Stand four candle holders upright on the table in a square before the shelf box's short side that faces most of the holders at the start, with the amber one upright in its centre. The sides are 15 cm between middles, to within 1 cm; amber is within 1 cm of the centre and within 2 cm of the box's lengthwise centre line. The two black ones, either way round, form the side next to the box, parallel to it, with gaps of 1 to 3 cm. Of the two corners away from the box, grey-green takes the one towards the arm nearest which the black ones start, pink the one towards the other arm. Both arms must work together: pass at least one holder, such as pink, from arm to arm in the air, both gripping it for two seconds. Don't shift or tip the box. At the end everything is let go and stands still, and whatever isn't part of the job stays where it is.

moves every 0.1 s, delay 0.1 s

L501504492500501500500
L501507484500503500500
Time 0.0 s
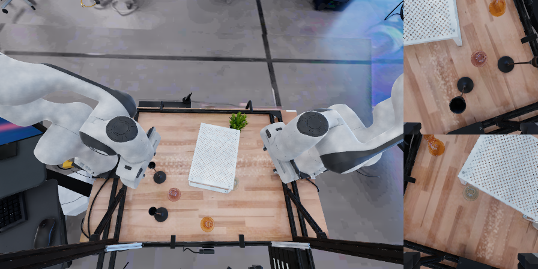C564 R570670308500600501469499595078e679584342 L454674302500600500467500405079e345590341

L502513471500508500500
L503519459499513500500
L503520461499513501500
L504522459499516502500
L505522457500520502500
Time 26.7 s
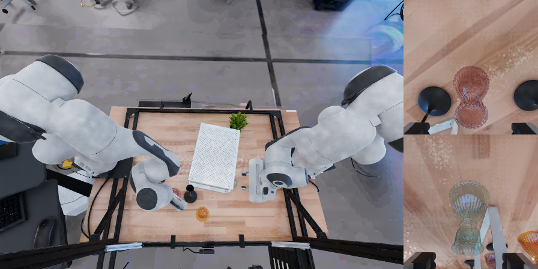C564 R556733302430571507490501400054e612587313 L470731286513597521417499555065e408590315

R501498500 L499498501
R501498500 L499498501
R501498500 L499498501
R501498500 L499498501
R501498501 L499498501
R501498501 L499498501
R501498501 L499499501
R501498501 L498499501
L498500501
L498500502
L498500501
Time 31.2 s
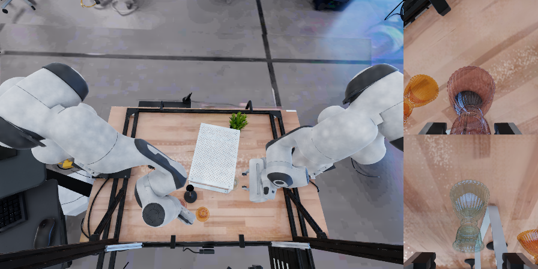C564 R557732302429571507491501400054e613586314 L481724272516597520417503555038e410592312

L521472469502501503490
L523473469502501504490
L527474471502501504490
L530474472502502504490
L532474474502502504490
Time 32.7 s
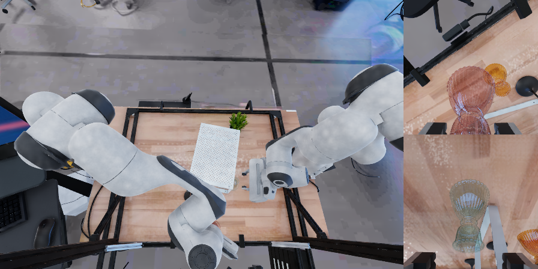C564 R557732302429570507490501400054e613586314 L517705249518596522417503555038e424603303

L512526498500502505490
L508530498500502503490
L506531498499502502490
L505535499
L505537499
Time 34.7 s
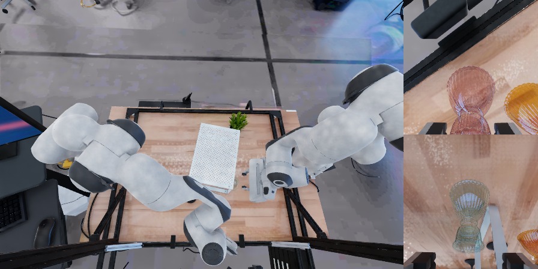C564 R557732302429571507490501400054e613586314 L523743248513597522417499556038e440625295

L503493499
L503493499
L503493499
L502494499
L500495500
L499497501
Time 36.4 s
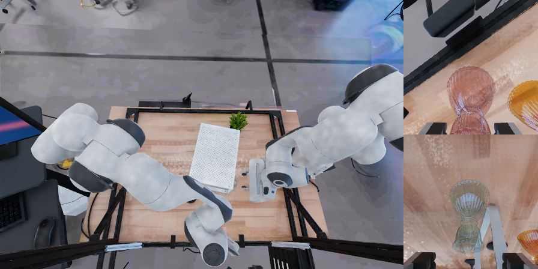C564 R557732302430571507490501400054e613586314 L524741247514597522417500556038e439625295

L498500501
hold
hold
hold
hold
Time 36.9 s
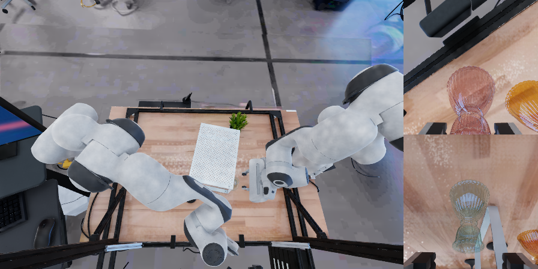C564 R557732302430571507490501400054e613586314 L524741247514597522417499556038e439624295

L500501497
L499501495
L499502493
L499502491
L500502491
L501503492
L502503493
L503503493
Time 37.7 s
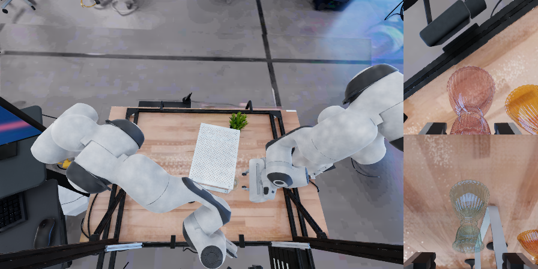C564 R557732302430571507490501400054e613586314 L523741246514597522418499557038e439624294

L504503494
L504503494
L504503494
L504503494
L504503494
L504504495
L503505496
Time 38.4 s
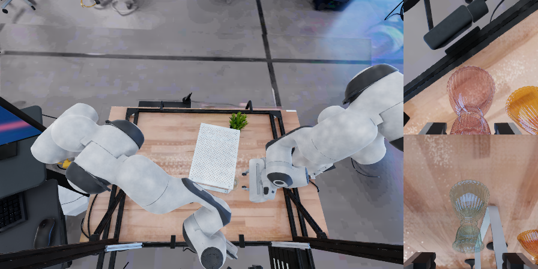C564 R557732302430571507490501400054e613586314 L523740244514597522418499557038e439625294

L502505498
L501503499
hold
hold
hold
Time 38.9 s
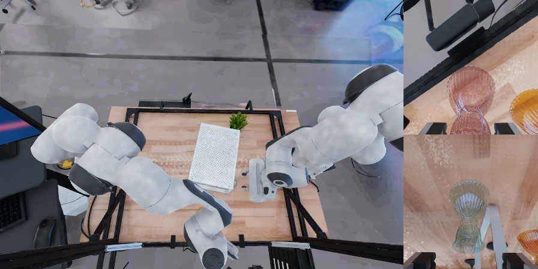C564 R557732302430571507490501400054e613586314 L524742244514597522417499556038e440626293

hold
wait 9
R495506501 L500498500500501500531
R490511502 L500498500500501500531
R485518503 L500499501500501500524
R480523505 L500501504
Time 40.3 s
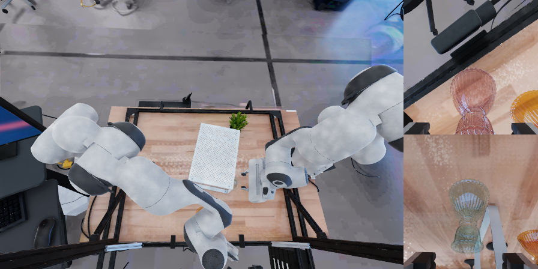C564 R556733302430571508490501400054e611587313 L524741243514597521417500556067e439626293

R480524506 L499494506
R481522506 L499485506
R485518505 L493475510
R488514503 L487468513
R492509503 L474469521
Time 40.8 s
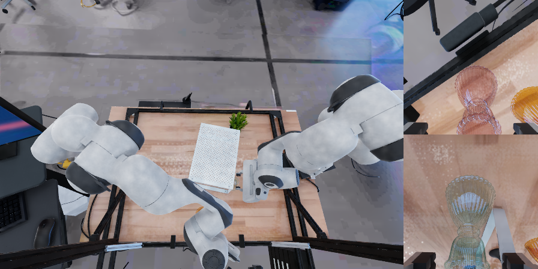C564 R550739303431571509490503401054e605592310 L524737243515597521417501556068e438623294

R494506502 L463473528
R495504502 L458479531
R496503502497500501494 L454486534
R496502503497500501494 L452491534
R497502503 L451494534
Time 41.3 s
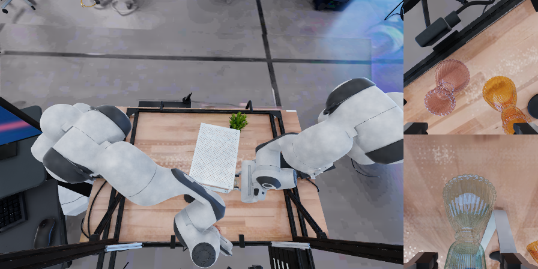C564 R549741303431572509490503401047e603593309 L514728250514596523417498556068e431612299

R497502503 L462496527
R498503502 L463497527
R498503502 L463497528
R498502501 L459498531
L467498526
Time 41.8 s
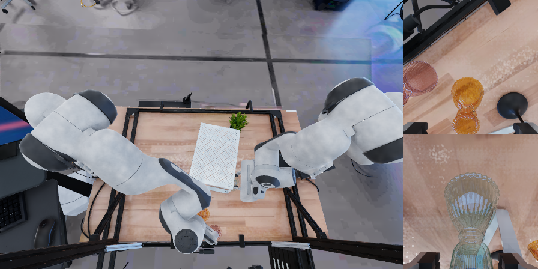C564 R549741304431572507490501401047e602594309 L501727258512597523417497556068e424603304

R499500499500499501495 L466497527500499497500
R500500498500499501495 L465496529502498496500
L461497532503498495500
L469497525502499495500
R500500500500500501492 L468497525506498493500
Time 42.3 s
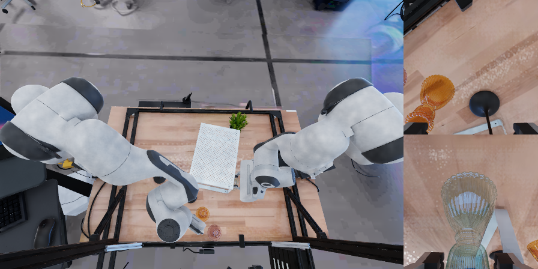C564 R548741303430571507491500400040e602594309 L488727267514596526416497555068e417597307

R501499501500500501492 L466496526510496491500
R501499501500500500494 L467497524511496490500
R501499501501500500494 L463496527515494489500
R502499501501500500494 L462495530518493488500
R502499501501500500504e499499506 L472494523514494491500
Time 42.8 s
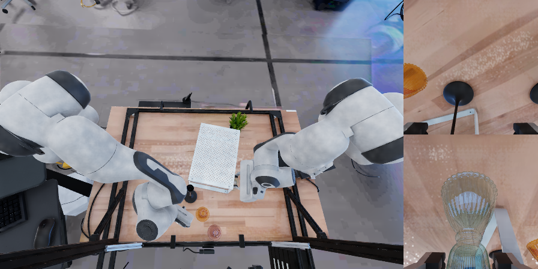C564 R548741303430571507491500400038e602594309 L476727276521590539413498550068e410593308

R507490500e508491510 L472494524515494490466
R513482499 L471494527517493489466
R520469495 L470495529518493489481
R523457492 L469495526517494490500
R525448489 L472495523515495491508
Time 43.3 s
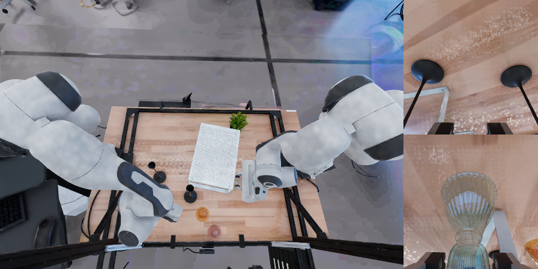C564 R551739303430571507490500400038e604592312 L465727284525577559409498541030e405591306

R523446480501499500490 L473495521514496492500
R520446472 L474495521513497493500
R518448466 L473496521513497493500
R514460473500497499490 L480496516509498494500
R508467469500497499490 L482497514507498495500
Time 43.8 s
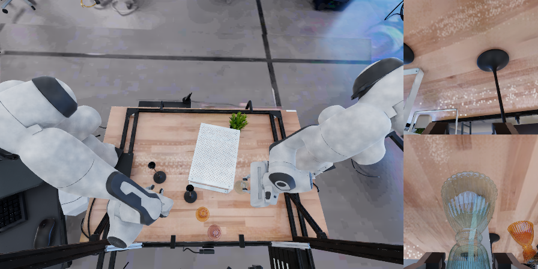C564 R556725295429570507490501400038e618583317 L454726292526563573406499535034e403591304

R503473465 L485498513506499496500
R499476457 L484498514506499497500
R498480462499497498490 L487498511505499498500
R493484458499497498490 L488498510504499498500
R488486457499497497490 L489498509503499498500
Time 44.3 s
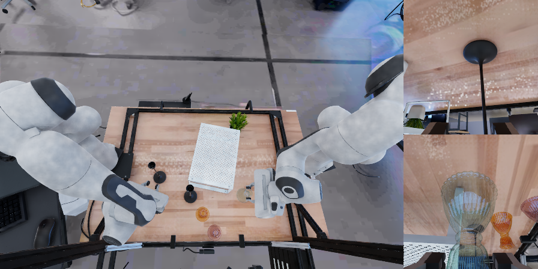C564 R556717284428569507492501400038e625581318 L449726296527558577406499533034e402591303

R484488451500497497490 L488498509503499498500
R487492458500497497490 L490498507503500498500
R483495458500497497490 L492498506
R479497458500497496490 L495499505
R473496454500497496490 L497499505
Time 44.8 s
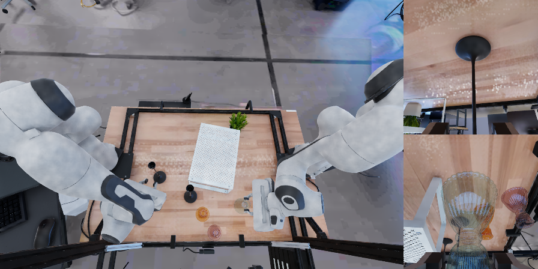C564 R551713272427569505493500400038e624582315 L447726299526555579405499532034e402591303

R478497461500497496490 L498499504
R473497463499496496490 L499499504
R469497465499496496490 L500499504
R463495464499496497490 L500500505
R468496470500497497490 L500500505
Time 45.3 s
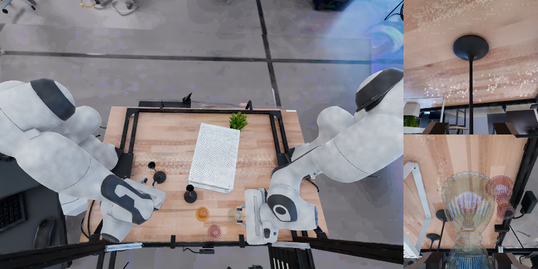C564 R542712261428569504496501400038e618585311 L446727299526555579405499532034e402591303

R463496475500497496490 L501500505
R459496479500497496490 L501500504
R453495481499497496490 L502500504
R461496484499497496490 L502500504
R459496486499496496490 L502501505
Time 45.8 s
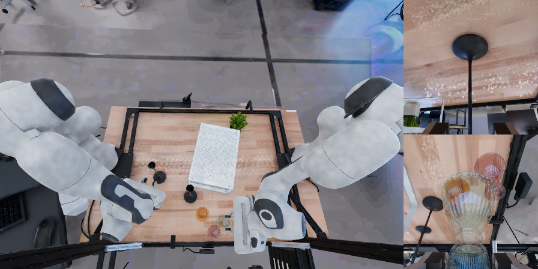C564 R529710254427569503497501400038e612588308 L446727300527555579405499532034e402591303

R457496487499496497490 L501501504
R451495488499496497490 L501501503
R460495488499496497490 L501501502
R458497489499496497490
R456499488499496497490
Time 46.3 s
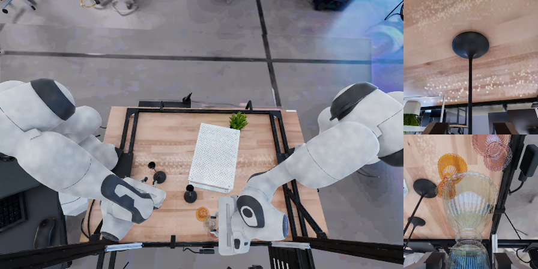C564 R515709253428569503498502400038e605593306 L446727301527554579406500533034e402591303

R451499488498495497490
R459499488498495498490
R458505489498495498490
R457511488499495498490
R456513487499495498490
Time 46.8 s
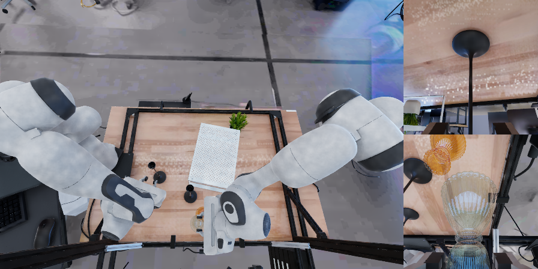C564 R501710253428570502499502400038e597599305 L447727301527554580405500533034e402591303

R462524487498495498490
R469534487498495498490
R477532487498495499490
R483536487498495499490
R487534487497495500490
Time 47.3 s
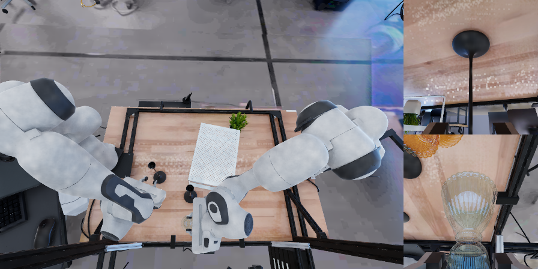C564 R491721253430571502501503400038e589609303 L446727301528554580406500533034e402591303

R490532487497496500490
R491528487497496500490
R492519488497496500490
R490514488497496500490
R490510488497497500490
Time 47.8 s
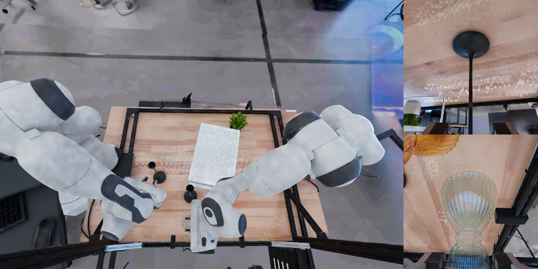C564 R489734253430571501502503400038e583618300 L446727301528554579406500533034e402591303

R490507489497497500490
R491506489497497500490
R491505489497497500490
R492505489497497500490
R492505489497497500490
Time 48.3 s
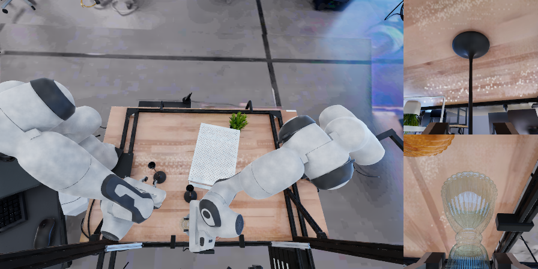C564 R488738253430571500502503400038e581622299 L446727301528554579406500533034e402591303

R493505489497497500490
R494502490497497500490
R495499490497497500490
R495496490497497500490
R496495489498497500490
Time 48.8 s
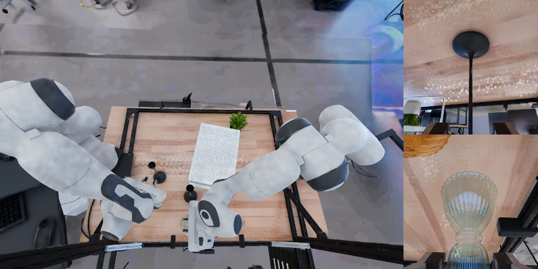C564 R487741253429571500502503400038e580625299 L446727301528554579406500533034e402591303

R496494489498497499490
R497495489498497499490
R497496491498497499490
R498498494
R499500497
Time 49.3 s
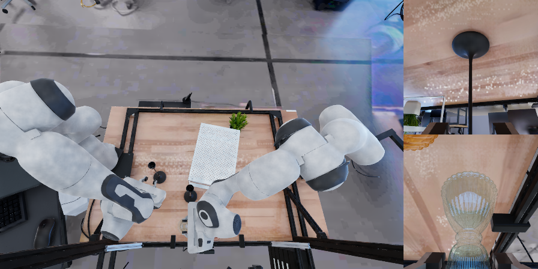C564 R486740250430571497504500400038e580625299 L446727301528554579406500533034e402591303

hold
hold
hold
hold
hold
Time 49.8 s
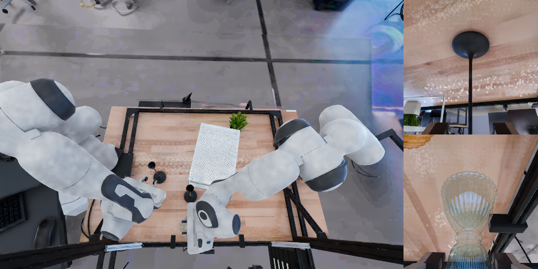C564 R486740250430571496505500400038e580626299 L446727301528554579406500533034e402591303

hold
hold
hold
R501499500500501500532 L503505507
R500499500500501500532 L505510514
R500499501500501500524 L508515523
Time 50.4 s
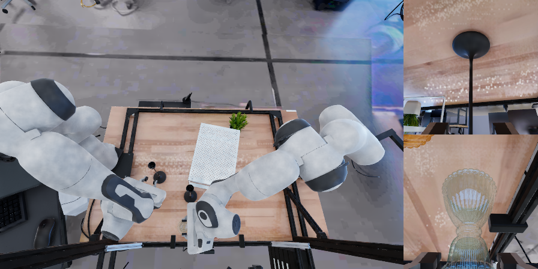C564 R486740250430571496505500400055e580626299 L447727302528554579406500533034e403592303

R501499501 L509519529
R501491501 L508519528
R502482501 L507517524
R506468500 L505512516
R512457499501499499500 L503508510
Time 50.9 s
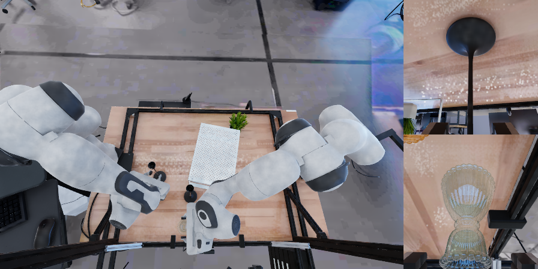C564 R485738249430571497505500400068e580624299 L450733310528554579406500533034e407594302

R516458501 L502504506
R524457501501498497500 L502502504499500500493
R531458501501498495500 L502501503499500500493
R535460501501497494500 L502501504
R539460500502497493500 L501501504
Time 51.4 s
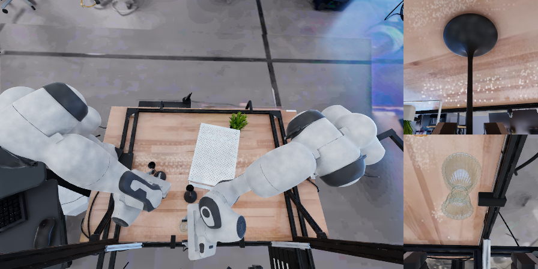C564 R488723246431572494507499400068e586614300 L450735312528554579406500533023e409595302

R543461499502496492500 L501501504500499500496
R544463498502496492500 L500501503
R546463500502495492500 L500501503500499500490
R547464503503495491500 L501501503
R547465506503495491500 L501500503
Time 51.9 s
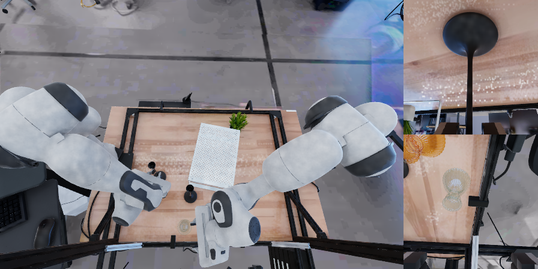C564 R498709243437577491512499401068e594602304 L450735313528554579406500533015e409595302

R546464511503495491500 L501500502499500501496
R546464515503495491500
R545465518504495491500
R545465522505495491500 L499500500500500500495
R545465525506495492500 L499499499500500500494
